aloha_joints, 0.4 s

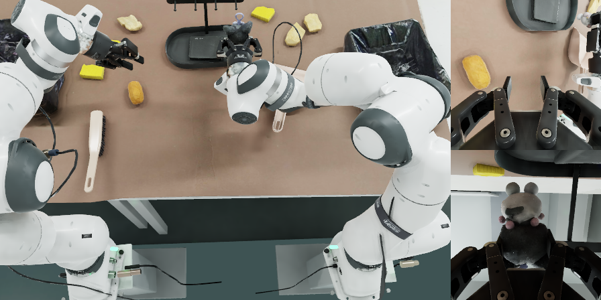R joints 8 22 30 -119 -131 127 -41, 649 -52 137, 97 1 -23, -2 100 -3, 55. L joints -1 -7 -5 -129 -47 122 21, 523 259 171, 10 -61 -79, 2 -79 61, 47. Camera -143 7 1163, 36 -1 -93, -2 -100 1
[-0.022, -0.120, -0.087, -2.260, -0.821, 2.131, 0.367, 0.53, 0.133, 0.382, 0.528, -2.070, -2.281, 2.214, -0.724, 0.63]

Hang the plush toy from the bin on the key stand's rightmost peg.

[-0.022, -0.120, -0.087, -2.260, -0.821, 2.131, 0.367, 0.53, 0.135, 0.422, 0.520, -2.031, -2.270, 2.237, -0.769, 0.18]
